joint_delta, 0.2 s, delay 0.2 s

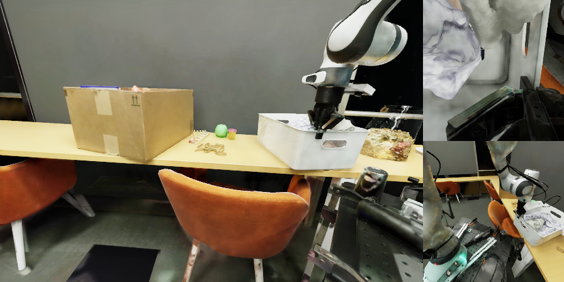R joints -36 13 5 -133 -1 147 -82, 451 -262 144, 1 1 -100, -79 62 0, 5. Camera 348 417 292, 63 -71 -31, -74 -68 5

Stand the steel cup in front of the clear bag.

R501476503482494490492538
